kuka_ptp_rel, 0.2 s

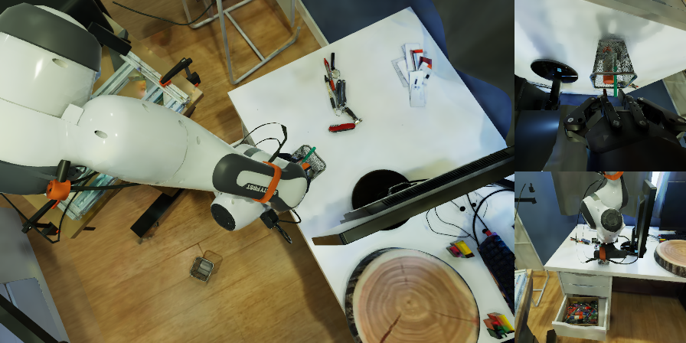R joints -12 29 33 -130 91 152 -148, 500 288 143, 17 75 -64, -98 22 0, 31. Camera 526 42 1038, -13 16 -98, 78 63 0

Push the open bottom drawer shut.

PTP_REL {A1 -1.33, A2 -1.17, A3 -1.16, A4 -1.28, A5 -0.72, A6 -1.57, A7 1.37}
GRIP(30.1)
